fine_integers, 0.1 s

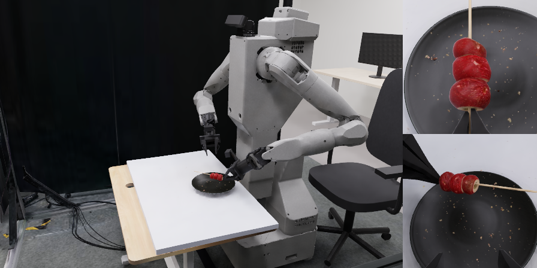R 311 107 133, 25 82 -52, 93 -36 -12, 41. L 304 267 73, 60 -49 -63, -64 -77 -1, 1. Camera 872 1497 780, -32 -88 -34, -94 34 0
31130,10698,13290,-19295,-12300,-9820,4060,30423,26689,7331,24492,-8918,11639,146

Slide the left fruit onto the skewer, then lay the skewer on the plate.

30049,8323,13245,-19634,-13358,-9806,4096,29001,24811,6462,25104,-8640,11093,0
